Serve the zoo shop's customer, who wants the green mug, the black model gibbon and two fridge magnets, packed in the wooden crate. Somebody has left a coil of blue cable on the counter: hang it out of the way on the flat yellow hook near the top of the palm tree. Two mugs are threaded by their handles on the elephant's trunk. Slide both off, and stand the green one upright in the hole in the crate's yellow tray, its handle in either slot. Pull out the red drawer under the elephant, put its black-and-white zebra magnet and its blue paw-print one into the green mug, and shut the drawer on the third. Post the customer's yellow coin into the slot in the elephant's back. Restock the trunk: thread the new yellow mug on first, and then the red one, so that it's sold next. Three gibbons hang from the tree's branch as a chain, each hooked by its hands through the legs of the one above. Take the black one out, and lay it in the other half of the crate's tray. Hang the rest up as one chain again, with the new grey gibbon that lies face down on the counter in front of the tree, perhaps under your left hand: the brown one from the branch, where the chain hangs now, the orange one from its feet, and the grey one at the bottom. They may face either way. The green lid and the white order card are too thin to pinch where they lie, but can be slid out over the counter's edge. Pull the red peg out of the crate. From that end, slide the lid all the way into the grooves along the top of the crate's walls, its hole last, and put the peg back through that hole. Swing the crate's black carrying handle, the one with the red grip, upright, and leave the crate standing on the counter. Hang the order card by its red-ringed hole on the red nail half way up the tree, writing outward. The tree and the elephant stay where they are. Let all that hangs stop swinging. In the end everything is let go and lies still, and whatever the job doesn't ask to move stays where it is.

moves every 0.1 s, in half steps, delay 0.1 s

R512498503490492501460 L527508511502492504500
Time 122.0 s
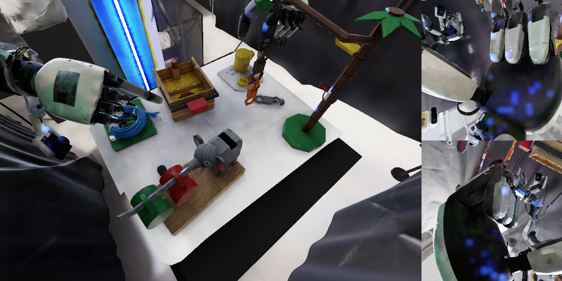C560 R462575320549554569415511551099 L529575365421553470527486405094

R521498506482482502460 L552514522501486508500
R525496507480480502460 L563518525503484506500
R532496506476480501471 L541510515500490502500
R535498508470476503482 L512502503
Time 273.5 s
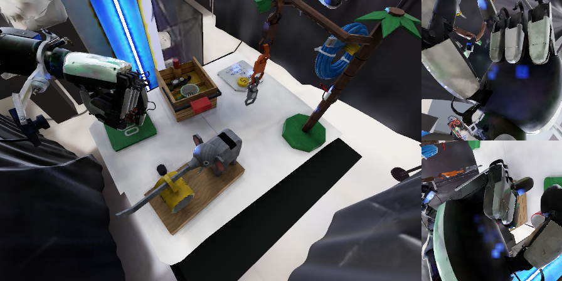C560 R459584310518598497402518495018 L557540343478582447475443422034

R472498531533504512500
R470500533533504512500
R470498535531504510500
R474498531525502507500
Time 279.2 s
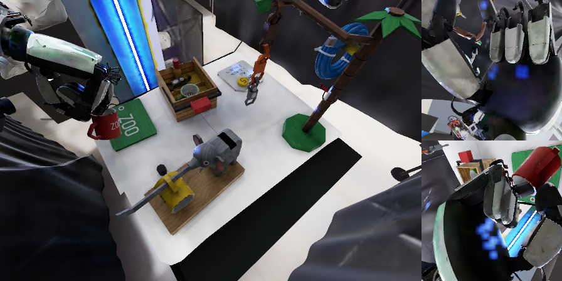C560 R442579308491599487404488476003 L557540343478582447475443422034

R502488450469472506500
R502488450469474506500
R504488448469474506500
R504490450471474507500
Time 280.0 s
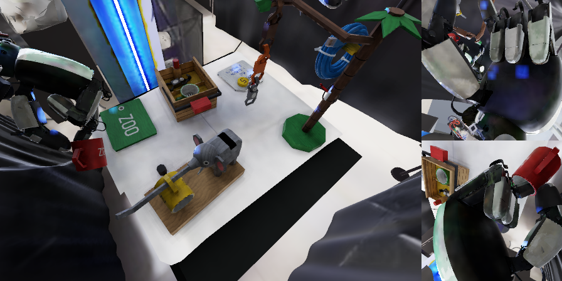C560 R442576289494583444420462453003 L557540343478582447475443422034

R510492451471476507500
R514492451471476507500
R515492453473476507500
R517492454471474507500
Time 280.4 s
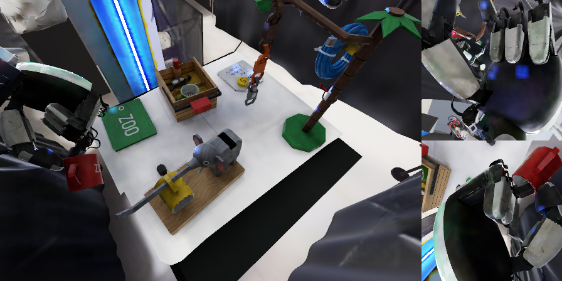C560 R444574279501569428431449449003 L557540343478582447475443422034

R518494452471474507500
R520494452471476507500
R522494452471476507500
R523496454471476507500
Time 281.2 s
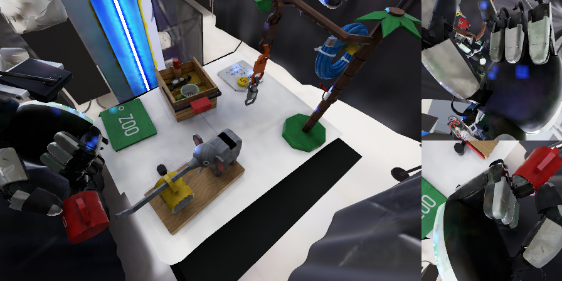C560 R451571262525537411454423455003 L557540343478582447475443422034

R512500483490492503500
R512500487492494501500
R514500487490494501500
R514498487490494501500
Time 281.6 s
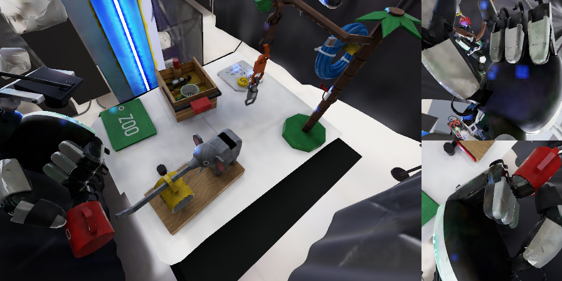C560 R454571258531529410459419459003 L557540343478582447475443422034

R514498487490492503500
R512498487490492503500
R512500487492494501500
R509500489494496501500
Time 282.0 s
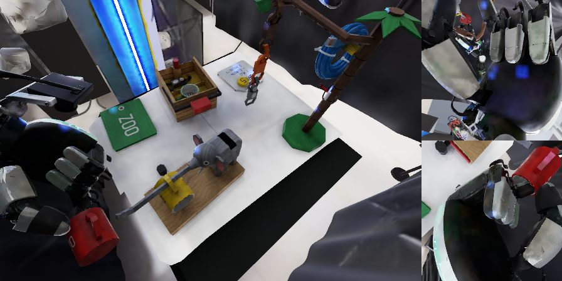C560 R456571257534525409462416462003 L557540343478582447475443422034

R505500493
R502500498
R502500500
hold
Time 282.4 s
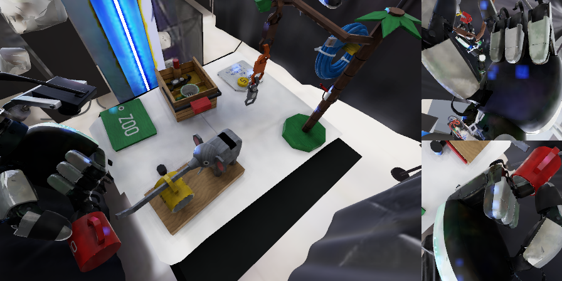C560 R457571255535523409463414464003 L557540343478582447475443422034

R509510509498498498500
R514520518
R518526522
R523526525
R526522521503498494500
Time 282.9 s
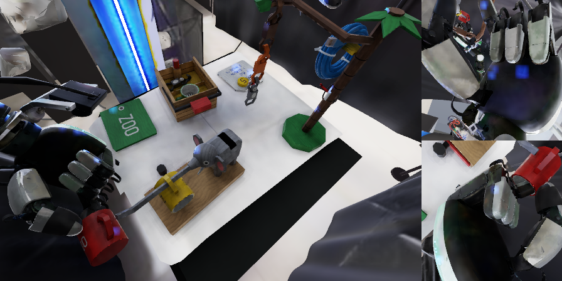C560 R459574258535522409462415465003 L557540343478582447475443422034

R524522519507498491500
R520524516516500482500
R520526516523502474500
R515524512526504471500
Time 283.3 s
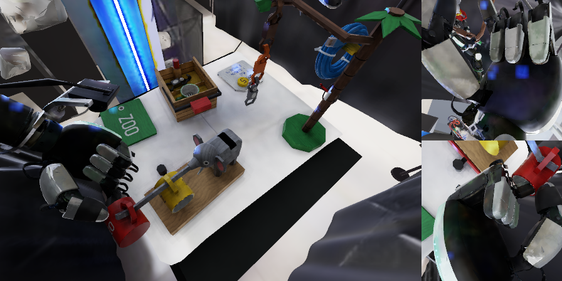C560 R464578262541524412455421458003 L557540343478582447475443422034

R513520512527504473500
R507514509520504482500
R507512509516502486500
R509510509516500484500
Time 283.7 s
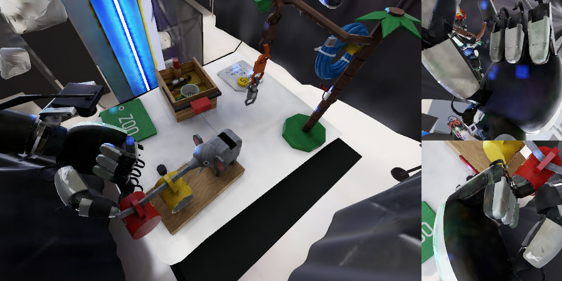C560 R467580264544529415443436448003 L557540343478582447475443422034

R509510509518500482500
R505508507514502487500
R504512504509502493500
R506514505507500493500
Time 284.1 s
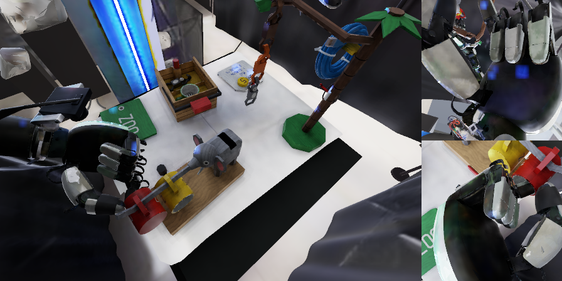C560 R468581265547533418437447443003 L557540343478582447475443422034

R506514505507500493500
R504510504
R500504502
hold
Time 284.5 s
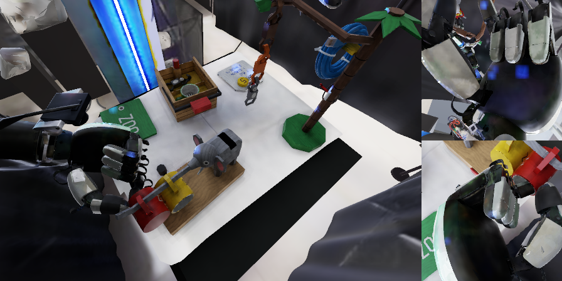C560 R469583266548534419435452442003 L557540343478582447475443422034

hold
R500500500500500500521 L485526506510508503517
R500500500500500500521 L470550513522516505517
R500500500500500500516 L468556514522516501513
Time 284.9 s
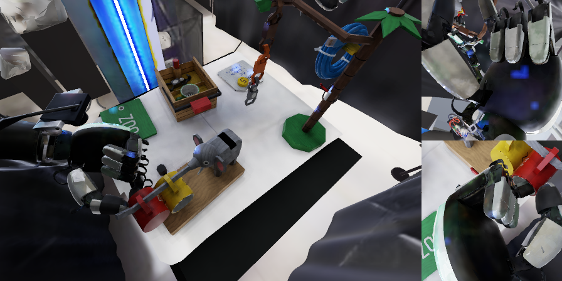C560 R469583266548534419435452442006 L555543344475584452474446420039

R500500500500500500510 L468556514522516501508
R500500500500500500507 L464560518526518503506
R500500500500500500506 L470548515520516500505
R491502509500500500505 L470550515520516500505
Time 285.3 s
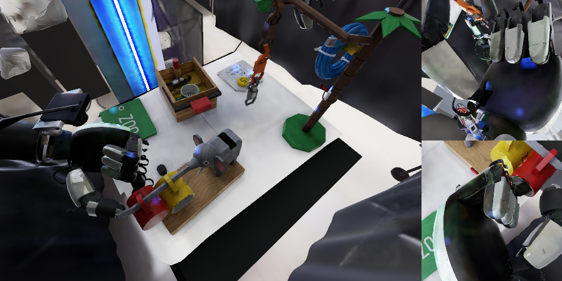C560 R469583266548534419435452442014 L549554347469590469465459416045

R482502518500500500505 L466558516524518505500
R479502522 L470550513520516502500
R477500522 L468550512520518500500
R477500522 L462556516524520503500
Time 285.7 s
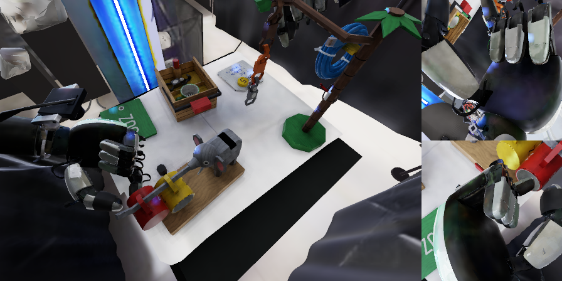C560 R467583269548533419435452441015 L543563350464592485457470415046

R480502520 L468548512520516502500
R487502511 L466550512518516502500
R494500503 L464558516522518503500
L468552514520518502500
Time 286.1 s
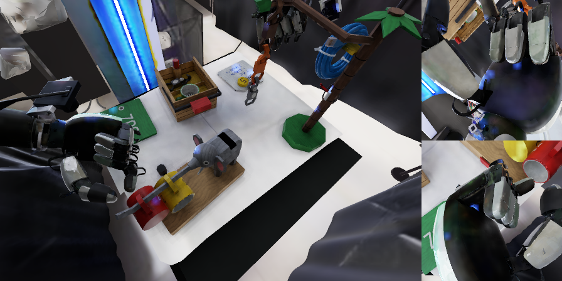C560 R464584272548534419435452441015 L536574354462592505447483417046

L466550512520518502500
L466550512522516505500
L468550512520516502500
L479532506510512501500
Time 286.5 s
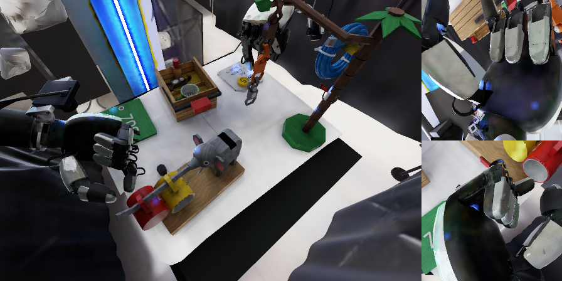C560 R464584272548534419435452441015 L531582357461590520440492420046

L481524504508510501500
L483524506510508503500
L485524506510508501500
L485522506508508501500
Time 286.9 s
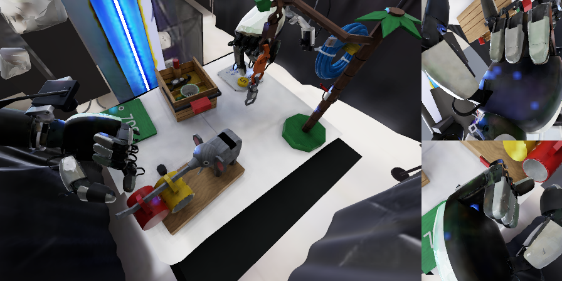C560 R464584272548534419435452442015 L528587358462588528436496424046

L487518505506506501500
L489516505506504501500
L489514505506504501500
L489514505506506503500
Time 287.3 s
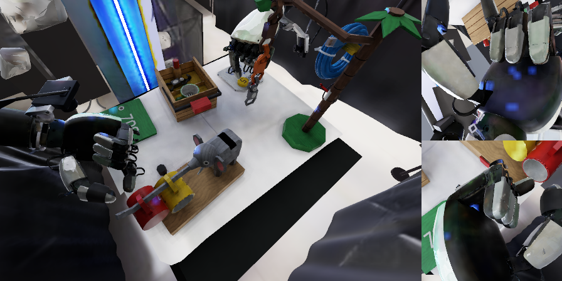C560 R464584272548534419435452442015 L526590359462586534433500426046

L492514503506506503500
L494510501
L496506502
hold
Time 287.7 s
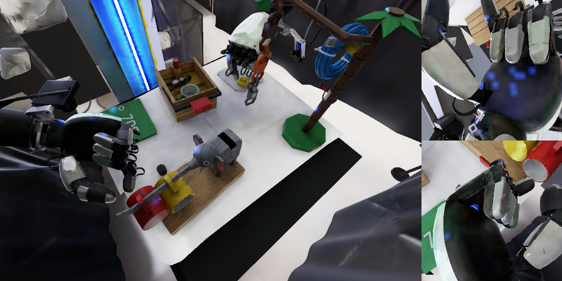C560 R463584272548534419435452442015 L525592360462585537431501428046

hold
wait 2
L498512498
L500522496
L498524496502500500500
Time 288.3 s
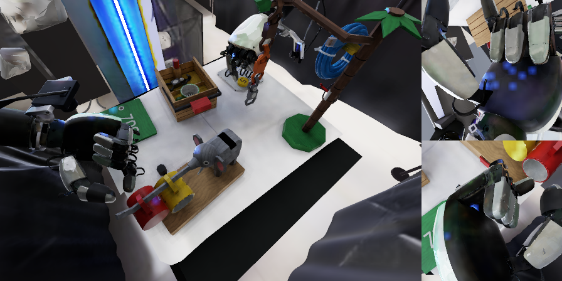C560 R463584272548534419435452442015 L525594360463585537431501428046

L498520496
L498516496502500502500
L500516498
L500516500
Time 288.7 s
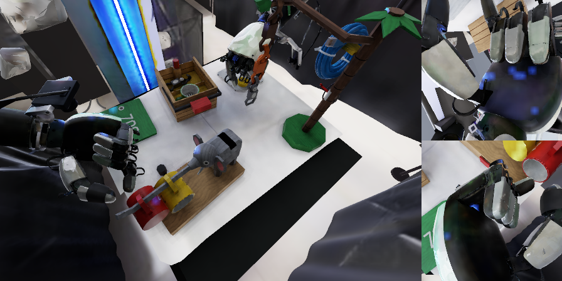C560 R463584272548534419435452442015 L525597359462584538431501428046

L498516500
L498512500
L498508500
L500504500
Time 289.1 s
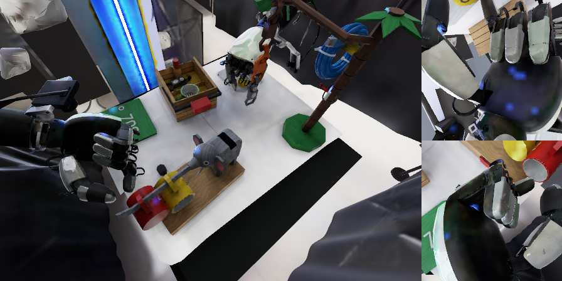C560 R463584272548534419435452442015 L525599359461584538431501428046

L500504500502500498460
L500504500502500498460
L500504500500500498464
L502502500500500498476
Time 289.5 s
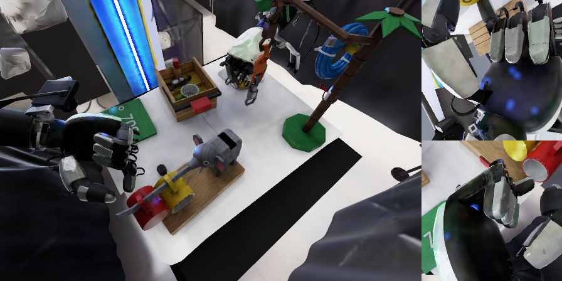C560 R463584272548534419435452442015 L525599359461584538431501428028

L502502502500500500476
L502502500500500500476
hold
hold
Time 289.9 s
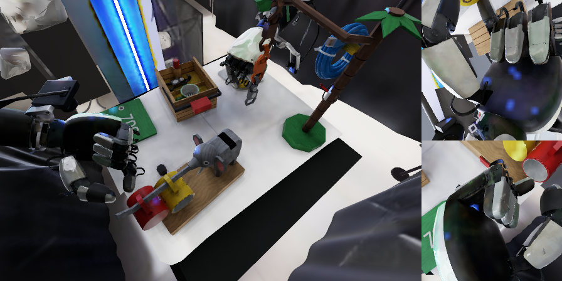C560 R463584272548534419435452442015 L525599359461584538431500428027

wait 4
R504476535514500502515 L498470498500498502490
R506452571530500503515 L494438495498496504490
R511438582530496499513 L491432489491492511490
R508440571525496497509 L482438484486488520490
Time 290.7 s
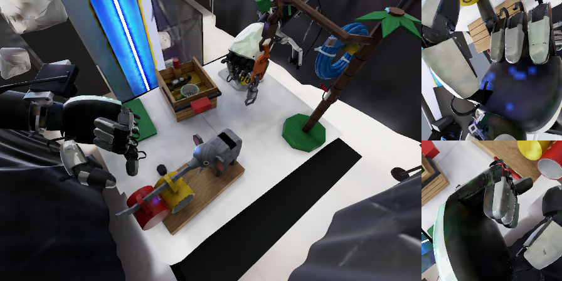C560 R464579283546548426436461434024 L525593358459584536433499426027

R505452561520498498507 L477454487488488521490
R505454561522498499506 L474456485487488523490
R509454565526498499505 L470454482485486526490
R509458557522498499505 L474458483487486525490
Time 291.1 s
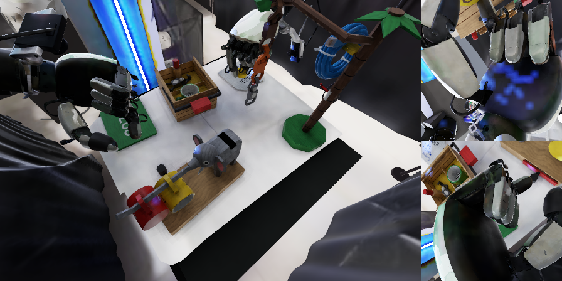C560 R465572293546560434436471429026 L521587355447581527439487422027

R511458558521498496505 L472458483489486525490
R511458562525498497505 L470454480487484527490
R512462552523498497500 L474458483487486525490
R514462552523498495500 L472458483487486527490
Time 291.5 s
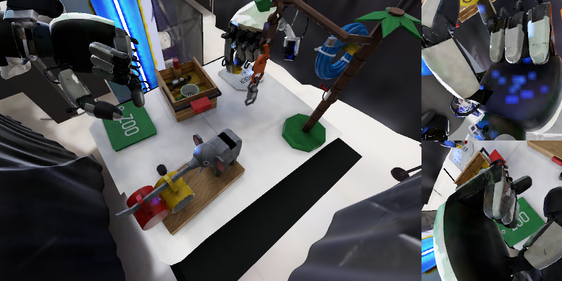C560 R467565304546570446436484425026 L516581352434574515450473418027

R515462558527500495500 L470454478487484529490
R513468548521498496500 L474458483489486525490
R519468548523496497500 L474458483489484525490
R522466555530498497500 L472454481489482527490
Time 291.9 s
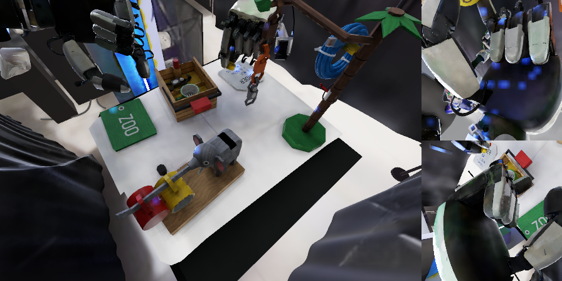C560 R469559315547579460435499424026 L511575348422563502465460415027

R521470543523498495500 L478458485489486523490
R523470545523498495500 L474456483489484525490
R526470551531498495500 L470452478488478531490
R536462556537498494500 L463446476490476537490
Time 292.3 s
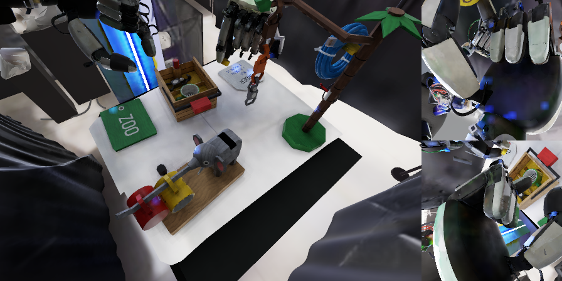C560 R472554322548583473435513425026 L507570345415552491480453414027

R538466555537498494500 L462446478490478537490
R541470547537498494500 L463442474490476537490
R540476541537498496500 L465442474490476537490
R527486525523498497500 L476458483493486527490
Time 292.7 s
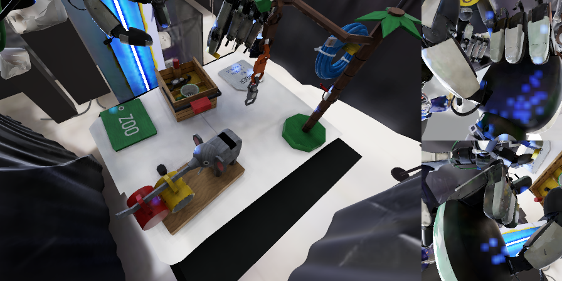C560 R480547333551586498436537432026 L500562340409530473507447416027

R526488519519498496500 L480460486493488523490
R526488519523498497500 L482460484495484524490
R528488521523498497500 L482458484495484524490
R518494516514498498500 L485468488494492517490
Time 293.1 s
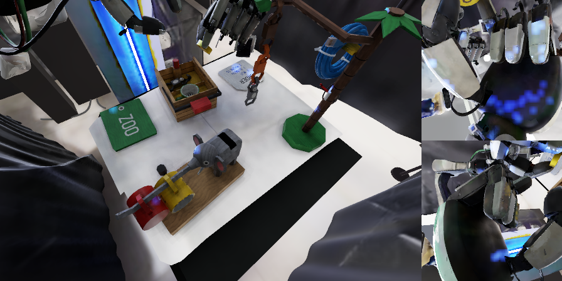C560 R484545336554584510437547438026 L497557338408518465521448417027

R509498509 L491472489494492515490
L493472489496490514490
L491472489496490514490
L491472491496492514490
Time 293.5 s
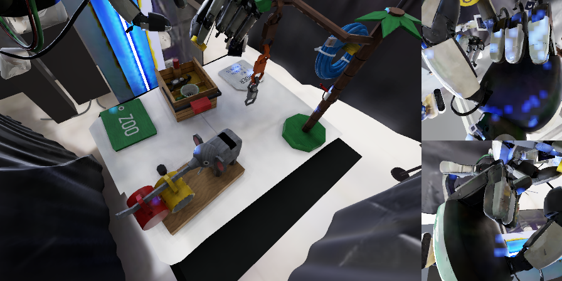C560 R485544337554583512438549439026 L495555337409512461528450418027

L493474491496492514490
L495472491494492513490
L497474492495492511490
L499480494495494507490
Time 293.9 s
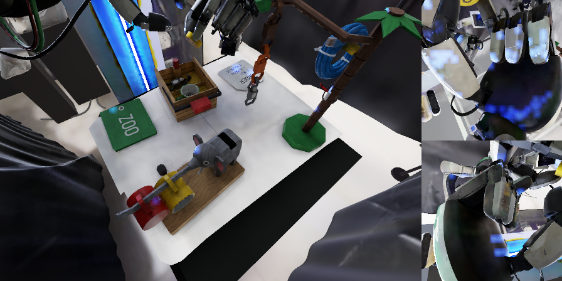C560 R486544337554583512438549439026 L493553336409506458534452419027

L502484496496496504490
L504486496
L506486497
L506486497
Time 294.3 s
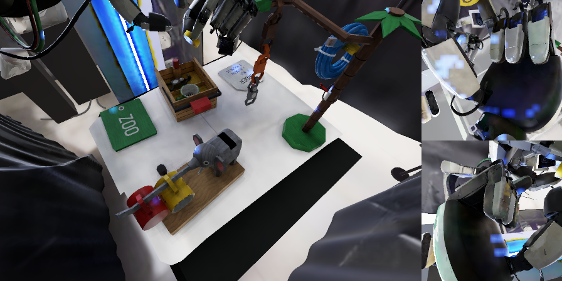C560 R486544337554583512438549439026 L492552335410505457536452420027

L504488496
L502494498
L502496500
hold
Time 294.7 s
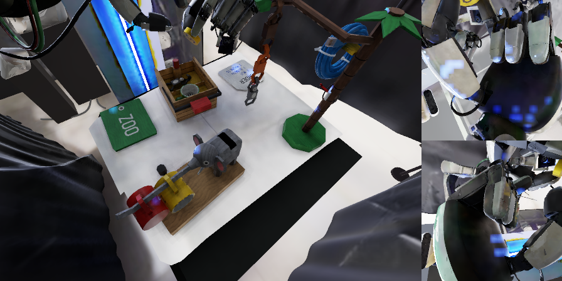C560 R486544337554583513438549439026 L492551335410503456537451421027

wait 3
R508510497
R517520492498500498500
R513518495
R512518497
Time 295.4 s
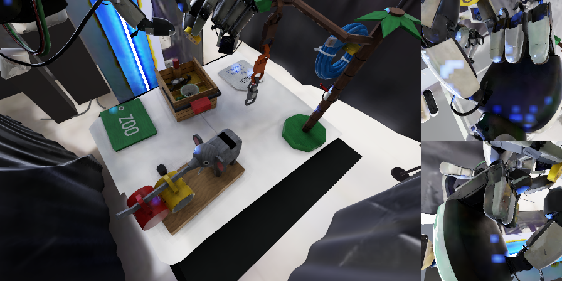C560 R487546336555583512438549439026 L493550335410503456537451421027

R514516498498500500500
R515518496
R508512497
R508510497
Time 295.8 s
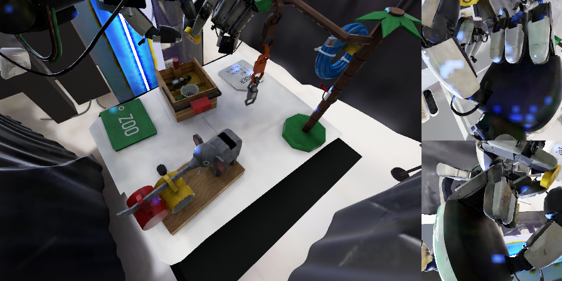C560 R489549336555583511439549438026 L493550335410503456537451421027

R509510495
R510512497498500500500
R510512497
R508512499
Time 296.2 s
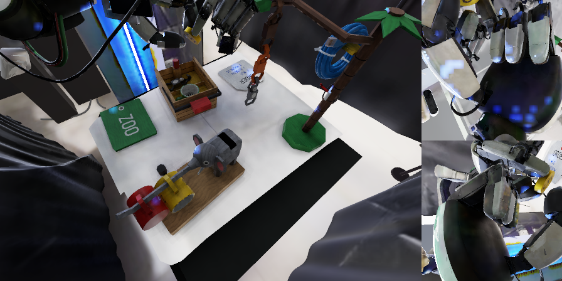C560 R491551335555583510439549438026 L493550335410503456537451421027

R506508499
hold
R500500500500500498472
R500500500500500498472
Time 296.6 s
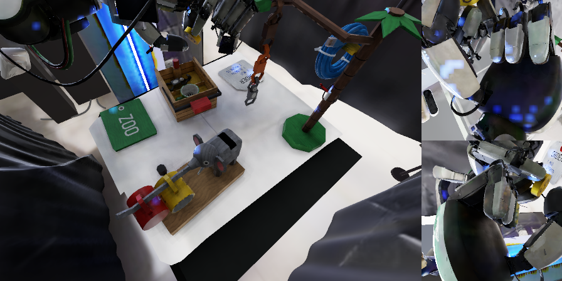C560 R492552335555583510439549438023 L493550335410503456537451421027

R498500500500500500483
R500500500500500500494
R500500500500502500494
R500500500500500500494
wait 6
L500500500500500500527
L500500500500500500527
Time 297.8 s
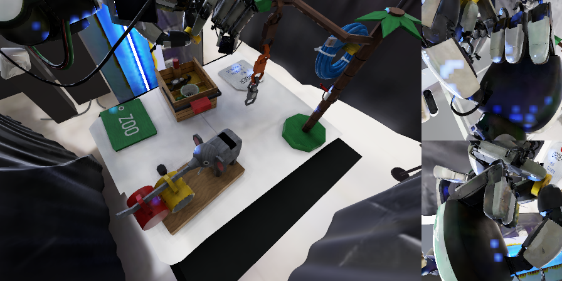C560 R492552335556582510439549438009 L493550335410503456537451421027

L500500500500500500522
L500500500500500500514
L500500500500500500509
L500500500500500500506
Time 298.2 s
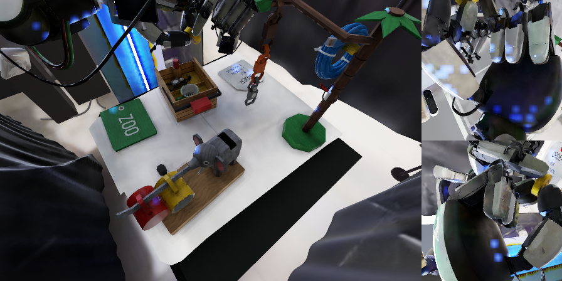C560 R492552335556582510439549438009 L493550335410503456537451421044

L500500500500500500505
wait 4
R490490499498502502494 L523502511
R482480496 L544504521
R499492470493502511494 L559506529506496497500
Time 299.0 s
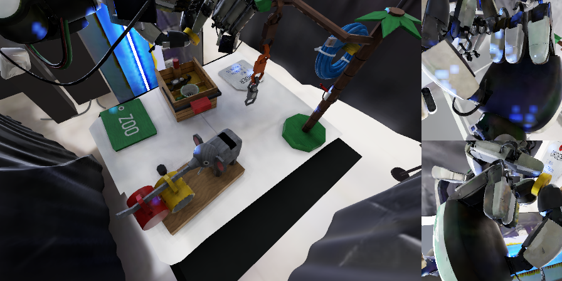C560 R491552335554583510438548438009 L494550336410501457537451421046

R518510446490502521494 L565506534509494495500
R529516439486504517494 L553504530508494497500
R535516438486504517494 L530504518504496496500
R535522440487500523494 L513500508
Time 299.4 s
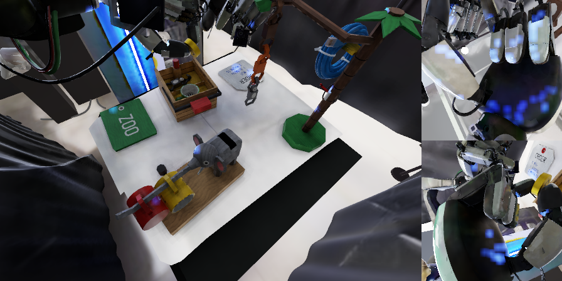C560 R493554325541591504431534436009 L504551342411504454539454420046

R539520440486500520494
R539518440486500520494
R539520440487500523494
R539520442488500521494
